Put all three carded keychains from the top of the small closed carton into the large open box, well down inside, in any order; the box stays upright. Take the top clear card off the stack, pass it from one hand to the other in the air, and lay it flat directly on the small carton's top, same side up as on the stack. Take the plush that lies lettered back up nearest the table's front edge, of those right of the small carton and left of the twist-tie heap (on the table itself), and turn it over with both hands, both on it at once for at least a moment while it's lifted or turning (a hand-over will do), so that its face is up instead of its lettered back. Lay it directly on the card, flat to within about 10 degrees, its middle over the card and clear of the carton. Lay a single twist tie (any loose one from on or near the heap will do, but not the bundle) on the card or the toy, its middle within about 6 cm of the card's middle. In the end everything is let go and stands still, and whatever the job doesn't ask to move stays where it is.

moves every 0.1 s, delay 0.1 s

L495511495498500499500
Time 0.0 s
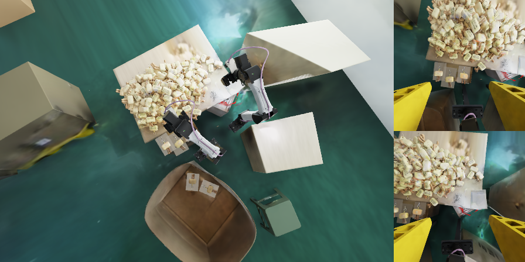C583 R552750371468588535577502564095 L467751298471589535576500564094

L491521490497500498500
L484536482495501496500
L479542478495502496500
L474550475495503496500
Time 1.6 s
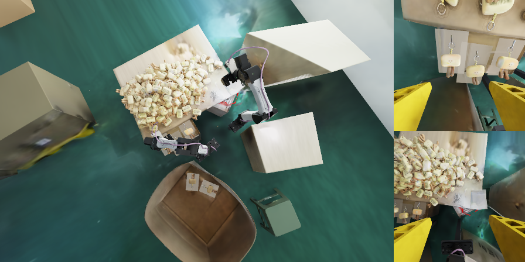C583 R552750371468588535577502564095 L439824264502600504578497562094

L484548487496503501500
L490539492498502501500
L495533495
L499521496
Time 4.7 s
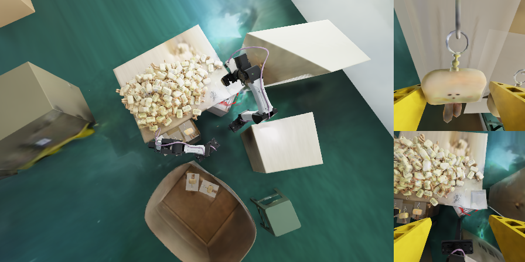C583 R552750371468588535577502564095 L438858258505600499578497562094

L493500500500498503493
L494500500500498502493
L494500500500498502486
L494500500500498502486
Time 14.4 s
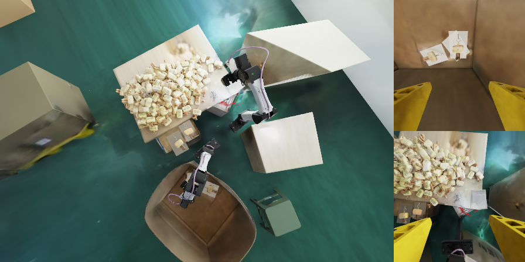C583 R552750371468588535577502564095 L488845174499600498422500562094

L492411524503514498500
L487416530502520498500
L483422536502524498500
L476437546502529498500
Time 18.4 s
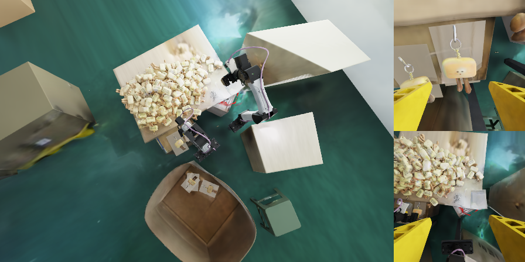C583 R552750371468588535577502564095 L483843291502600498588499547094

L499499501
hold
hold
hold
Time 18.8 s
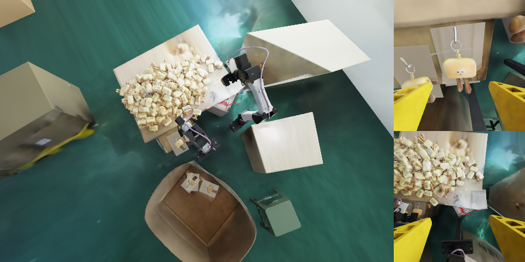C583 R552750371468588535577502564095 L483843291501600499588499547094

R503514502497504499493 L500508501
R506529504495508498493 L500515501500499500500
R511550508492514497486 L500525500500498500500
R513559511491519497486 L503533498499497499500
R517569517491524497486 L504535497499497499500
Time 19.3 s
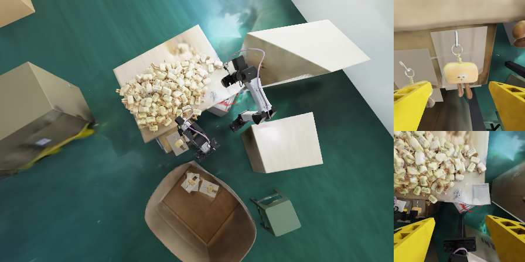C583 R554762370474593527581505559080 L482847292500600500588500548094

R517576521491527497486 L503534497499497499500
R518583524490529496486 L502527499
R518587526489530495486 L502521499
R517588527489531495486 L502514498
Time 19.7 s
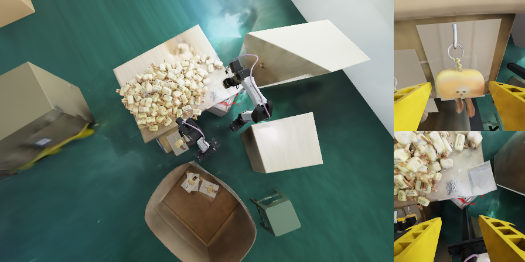C583 R561789372486598516593507535059 L482855292501600499587499550094

R518588526490531495486 L503509497
R516585524492528496486 L505507495499500499493
R514582522494525496486 L506507494498500498493
R511572519497520497486 L507507493498500498486
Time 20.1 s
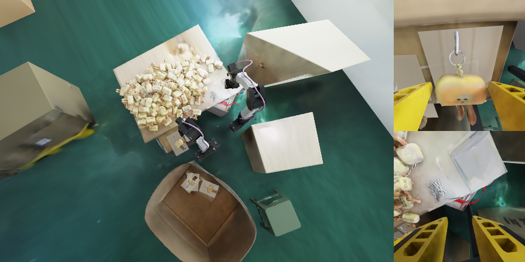C583 R566819377497600501600503506038 L481856293499600501587500550089

R508564516498516497486 L508507492498500498486
R506549512501511498486 L507506493498500498486
R504540509502507499486 L505504495498500498486
R504523506502504499489 L504502496498500498486
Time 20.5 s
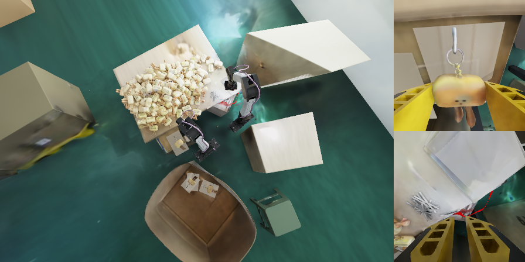C583 R568839380499600497600501491016 L482858292500600501587500550072

R504512504501502499492 L504502496498500498489
R504506501500502499495 L504501496498500498490
R504504498 L504501496498500498493
R505504496 L504501496498500498493
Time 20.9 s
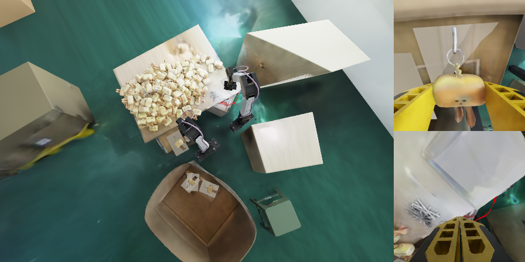C583 R568843382498600500599502490000 L482858292500600501587500550069

R505504495498501498500 L503501496
R505504495498501498500 L504500496
R504504495498500498500 L503500496
R503503496 L503501496
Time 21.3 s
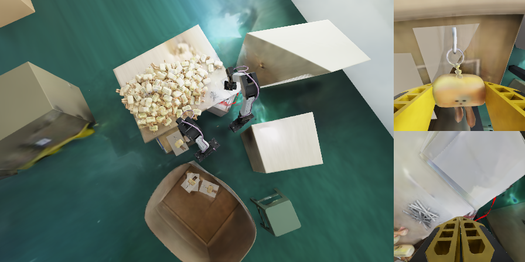C583 R569843382499600500599501489000 L482858292500600500587500550069

R502501497 L503501496
L503501496
L503501496
L503500497
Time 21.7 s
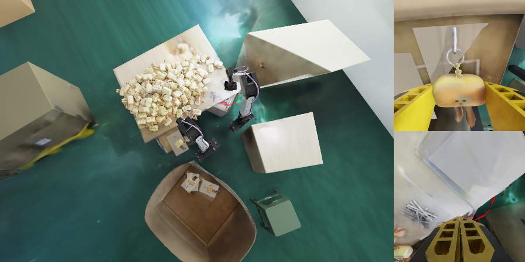C583 R569844381500600499599500489000 L482858292500600500586500550069

L503500497
L503500497
L505499493
L508499489
L511495484
L514490481
L513480478
L508471479
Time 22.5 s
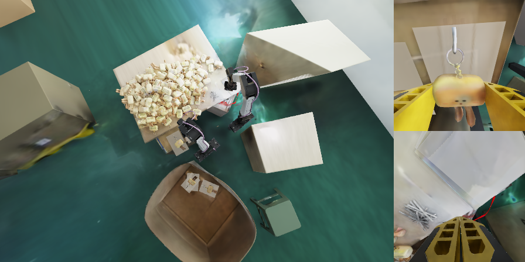C583 R569844381500600499599500489000 L486857287502600498587499550069

L492457488502497502490
L474447502506495507490
L457439509507491508490
L449435510506488507490
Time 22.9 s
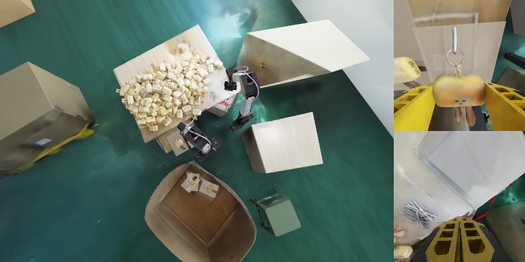C583 R569844381500600499599500489000 L489845279507600494584498554069

L440433509505483506490
L437432508504480506490
L438434502503478506490
L439436498503476506490
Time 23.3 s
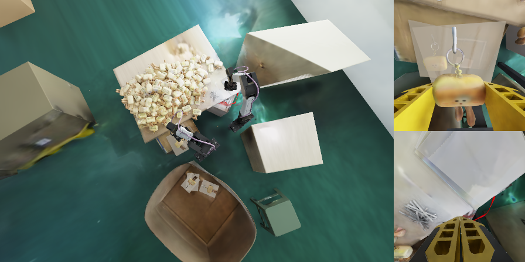C583 R569844381500600499599500489000 L472826280506600497573498569069

L448446484502474505490
L455453473502474504490
L466462455501474505490
L470467444502475506490
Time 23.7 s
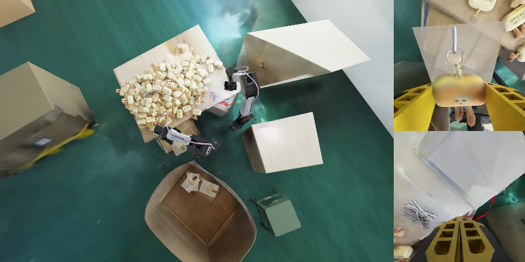C583 R569844381500600499599500489000 L459811274507600497552499586069

L474473433501476508490
L474473428501477510490
L472472425501479513490
L470471423500481514490
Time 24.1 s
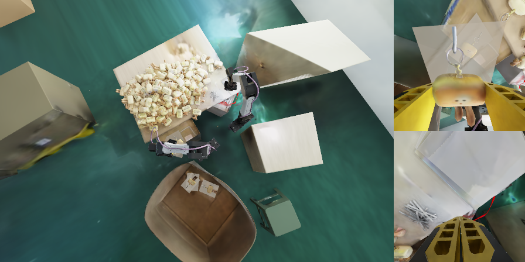C583 R569844381500600499599500489000 L457807251513599500522497597069

L472473422498481514490
L474477421497482512490
L485481422496481511490
L493483423495480510490
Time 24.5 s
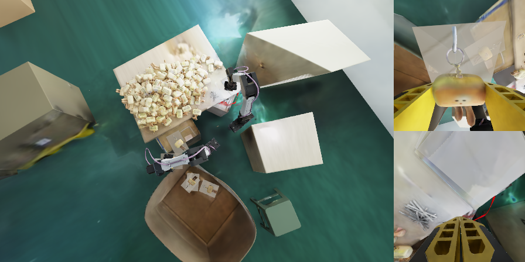C583 R569844381500600499599500489000 L455802226511599504496497600069

L508486426494478510490
L517488427494477510490
L528490429493475510490
L534492429492474509490
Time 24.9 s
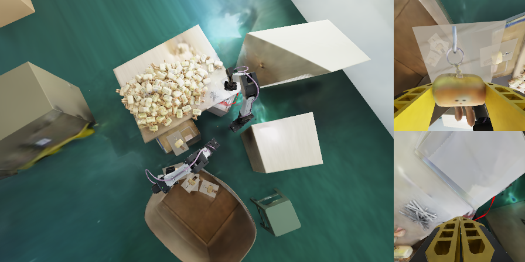C583 R569844381500600499599500489000 L464801206510599508468496595069

L536499431491476509490
L537505432490477508490
L536517436489481507490
L535526438488483507490
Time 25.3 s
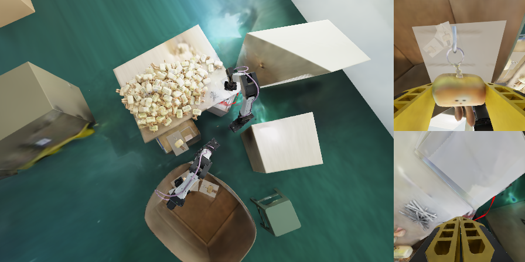C583 R569844381500600499599500489000 L482803189507599511441495580069

L534538443488487506490
L532546443486489506490
R501503501 L530553444485491506490
R503507501 L529556443483493506490
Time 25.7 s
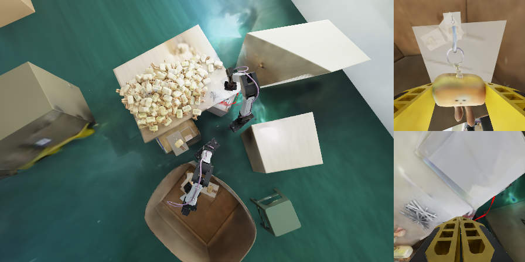C583 R569844381500600499599500489000 L497818181506598516427493567069

R505512502 L524559443482495505490
R508518502 L520562443481496504490
R508523502 L512566446481498504490
R509527500 L508569449481499504490
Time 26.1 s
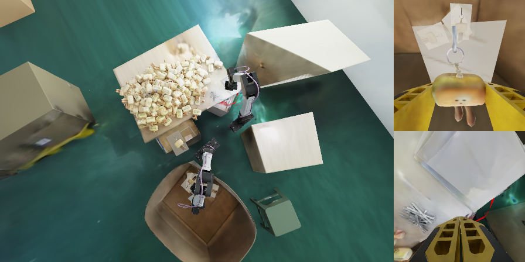C583 R571845383499600501599501488000 L508841176504598518421492561069

R507525498 L504572452481501503490
R505521499 L502573452480501503490
R503517499 L501574451480501503490
R502516498 L501573448480501503490
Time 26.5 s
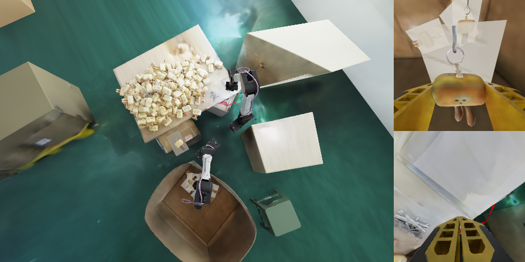C583 R573850383499600500599501488000 L510864176503598519421491560069

R501515497 L501572442479501503490
R501515496 L500571442479501503490
R501515495 L500565446480501503490
R501516495497500499500 L500561450481500502490
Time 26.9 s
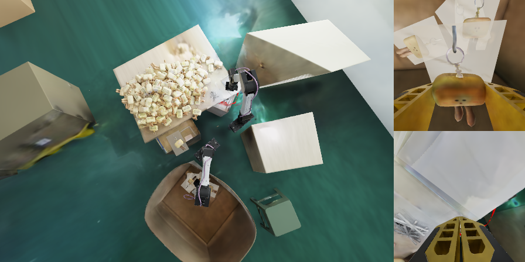C583 R573852384499600501599501488000 L512895175502598517421491560069

R502516495497500499500 L500551452482500502490
R502516495 L500545453483500502490
R502515496 L500534455484500502490
R502514496 L500526457485500502490
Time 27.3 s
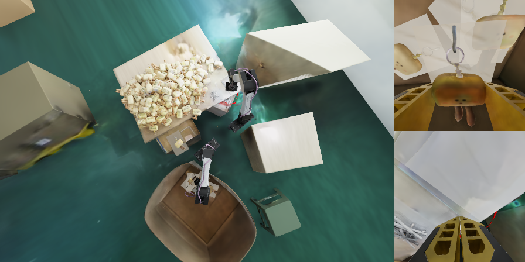C583 R573854384499600500599501488000 L512914173502599514421493561069

R502514496 L499520462486500501490
R502513496 L499520465486500501490
R502512495 L498515463485500501490
R502511495 L498510460483500501490
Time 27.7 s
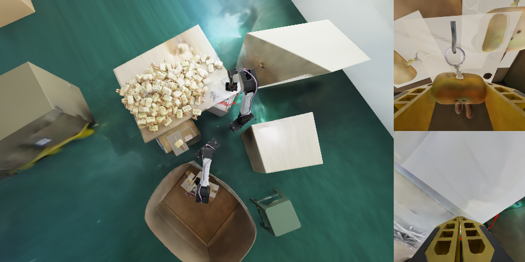C583 R573855384499600501599501488000 L513920173500598517421490561068

R502510495 L498508459482499500527
R502510495 L498508459482499500527
R502510494497500499500 L498505459483499500517
R501508495 L497498459484499501500
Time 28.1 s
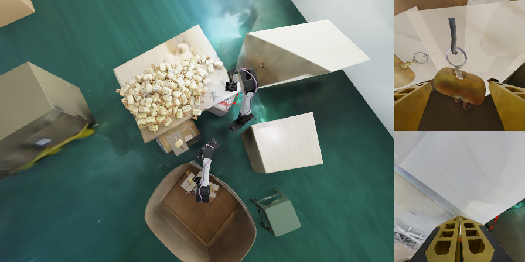C583 R573856383499600500599501488000 L513923173501599515421492561094

R501504498 L496496460485499501500
L496496467488499501500
L497496472490499501500
L497496477492500501500
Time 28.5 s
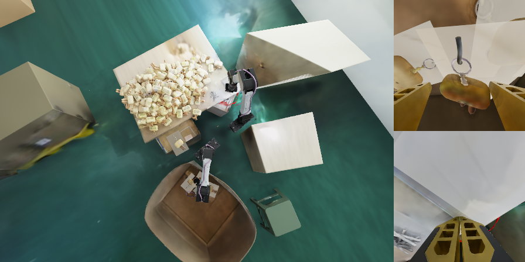C583 R574857382500600498599500488000 L513923168502600509421496561094

L498496484494500501500
L498496489496500501500
L499496492
L499496495
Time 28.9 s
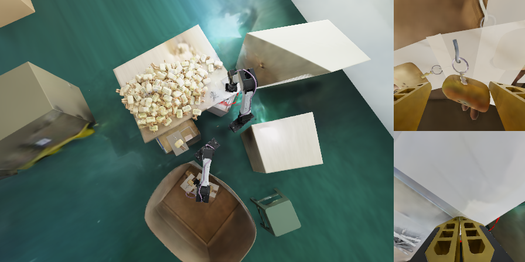C583 R574857382500600498599500488000 L513924164501600503421499561094

L499496497
L499496499
L500497501
L500499503
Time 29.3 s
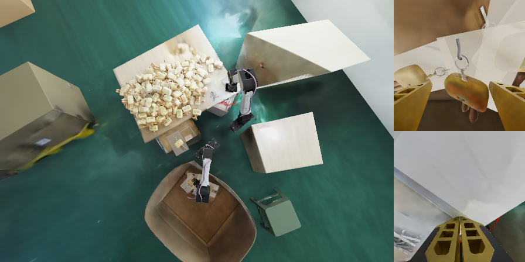C583 R574857382500600498599500488000 L513923162501600501421500561094

L500501506
L500502507
L500502507
L500501507
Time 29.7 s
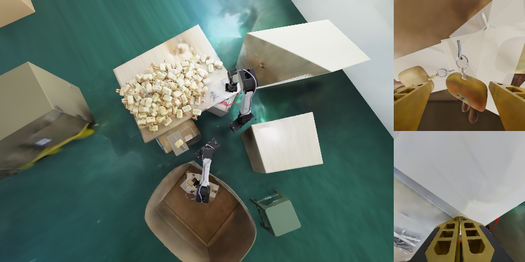C583 R574857382500600498599500488000 L513922161501600500421501561094

L500501507
L500502506
L501502505
L500501504
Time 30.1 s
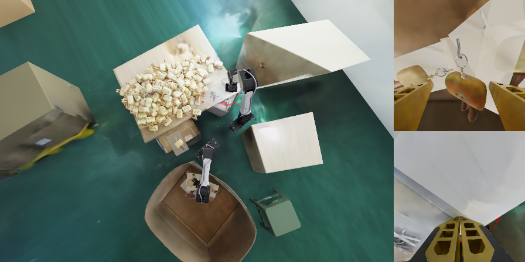C583 R574857382500600498599500488000 L512922162500600501421500561094

L501501504
L500501503
L500501502
hold
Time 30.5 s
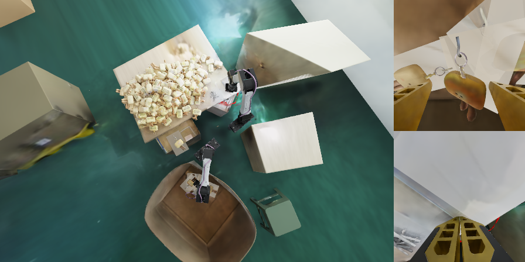C583 R574857382500600498599500488000 L513922163500600502421499561094

hold
hold
L500492500
L500482501
L499465500
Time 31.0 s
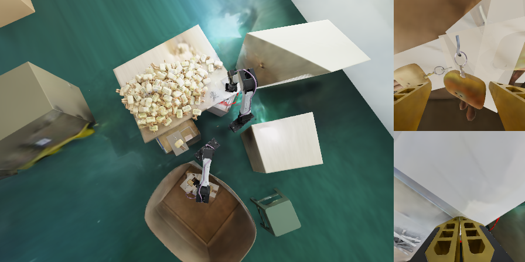C583 R574857382500600498599500488000 L513922164501600503421499561094

L498451492
L496436486496500500500
L494427486495500500500
L493421493497500500500
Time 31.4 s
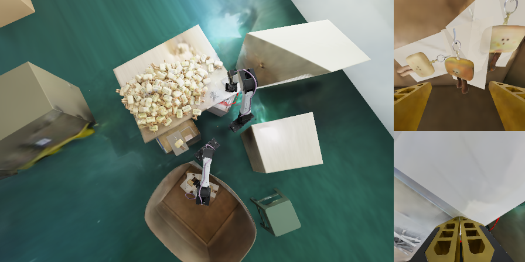C583 R574857382500600498599500488000 L513910166501600505421498561094

L492420499
L492420502
L493420506
R500501500 L493420508
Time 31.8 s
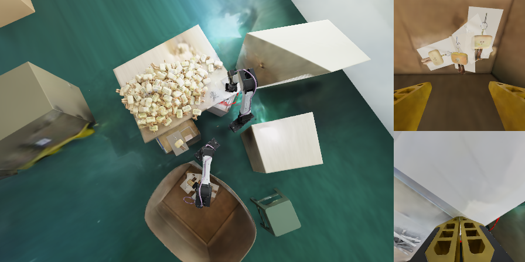C583 R574857382500600498599500488000 L511880164500600501421500561094

R500501501 L493420511
R501502501 L492421513
R502502502 L491422517503501499500
R503502502 L486426523504503499500
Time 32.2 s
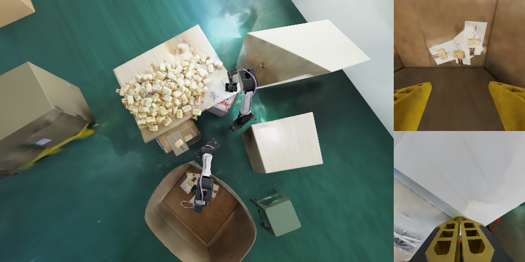C583 R574857383500600498599500488000 L508853164500600498421501562094

R504502502 L482429528505504499500
R504502502 L474435535505507499500
R504502502 L468438538505509499500
R505502502 L461441541505512499500
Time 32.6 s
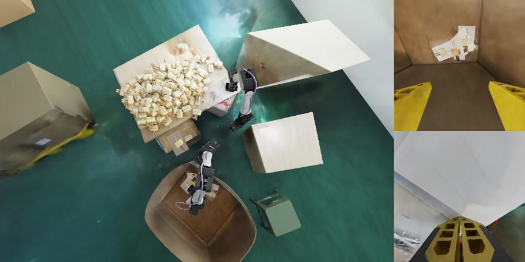C583 R574857384500600499599500488000 L501830170500600498426501567094

R505502502 L457444542504514498500
R505502502 L454450543503516499500
R505502501 L453456545502517499500
R505502501 L452467550502520499500
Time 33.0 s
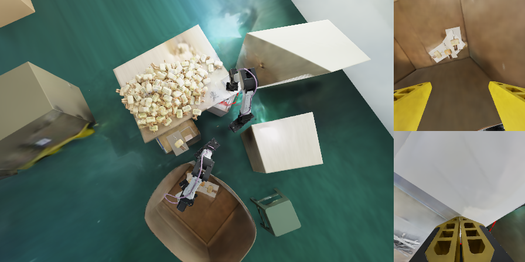C583 R575857385500600499599500488000 L486813183500600500440500580094

R506502501 L451474552501522499500
R506502501 L450482555500524499500
R506502501 L449487555499525500500
R506502501 L453493555499528501500
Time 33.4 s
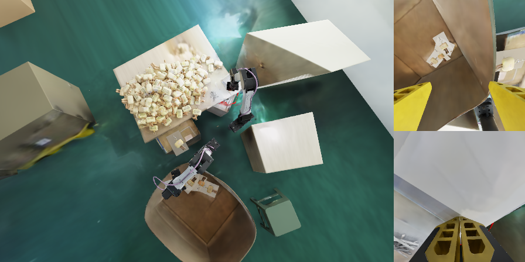C583 R577857386499600499599501488000 L469807201502600502465499594094

R505502501 L458497556498530502500
R505502501 L468505559499533502500
R505502501 L476512562499536502500
R506502500 L487522565499539502500
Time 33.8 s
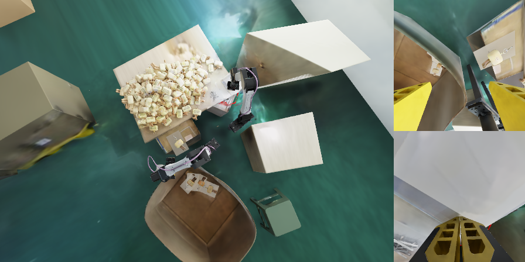C583 R578857387499600499599501488000 L457808222504600502500498600094

R506502501 L491527566499541503500
R506502500 L496533562499540505500
R505502501 L497536559499539506500
R505502500 L501543551500534507500
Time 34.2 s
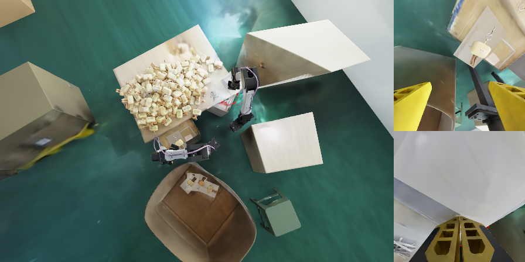C583 R579857388499600499599501488000 L458818245508600501542496591094

R505502501 L501547547500530508500
R506502500 L501549537500523507500
R506502500 L500550531500518506500
R505502500 L494542520501511507500
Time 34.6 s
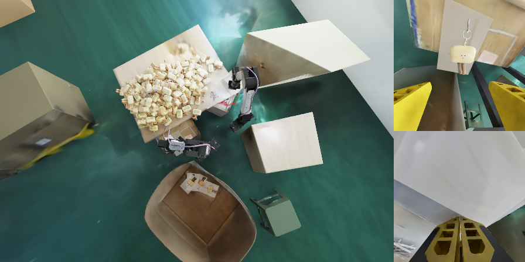C583 R580857389499600499599501488000 L464832260507600499568496573094

R504502500 L491535514501507507500
R503503499 L487521508501504507500
R502502498 L487512506501503506500
R502502497 L490506504500502504500
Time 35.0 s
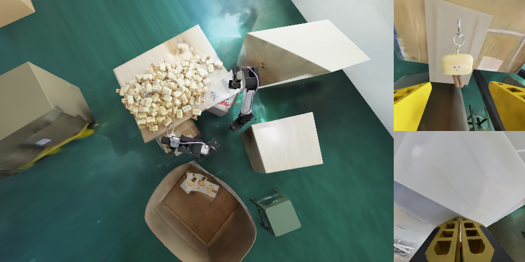C583 R581857390499600499599501488000 L464842264504600499573497568094

R502502497 L495505502
R502502498 L498504501
R502502497 L499505501
R502502497 L499504500
